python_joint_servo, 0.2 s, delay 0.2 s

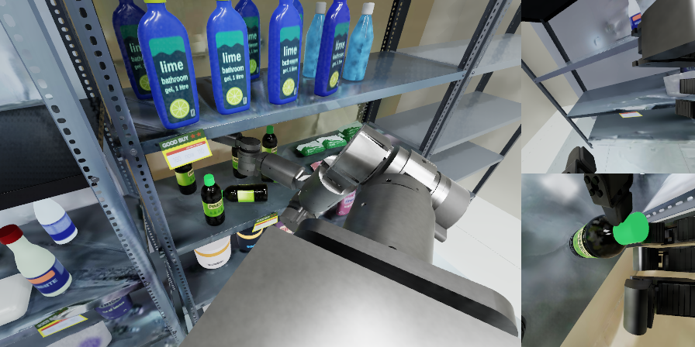R joints -68 70 -89 67 -62 17 -100, 664 -533 181, 24 24 -94, -91 39 -14, 16, tips -59 -75 130, -63 -103 127, -33 -102 108, -5 -90 65. L joints -89 -73 -125 75 -69 -108 6, 444 392 -49, 83 33 -45, 32 -94 -11, 129, tips -62 47 147, -95 192 126, -74 219 119, -11 105 32. Torso joints 107. Base. Head -59 38. Camera 26 -49 655, 41 -68 -61, -85 -52 0
right.servo_j([-1.182, 1.218, -1.550, 1.176, -1.088, 0.299, -1.751])
right.gripper.move(0.016)
right.move_thumb(-0.059, -0.075, 0.130)
right.move_index(-0.063, -0.103, 0.127)
right.move_middle(-0.033, -0.102, 0.108)
right.move_ring(-0.005, -0.090, 0.065)
left.servo_j([-1.550, -1.280, -2.185, 1.309, -1.207, -1.877, 0.107])
left.gripper.move(0.129)
left.move_thumb(-0.062, 0.047, 0.147)
left.move_index(-0.095, 0.192, 0.126)
left.move_middle(-0.074, 0.219, 0.119)
left.move_ring(-0.011, 0.105, 0.032)
torso.move(0.107)
base.move(0.000, 0.000, 0.000)
head.move(-1.031, 0.659)

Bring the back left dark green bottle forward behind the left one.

right.servo_j([-1.346, 1.080, -1.784, 1.487, -1.147, -0.185, -1.512])
right.gripper.move(0.014)
right.move_index(-0.064, -0.103, 0.127)
base.move(0.000, 0.000, 0.001)
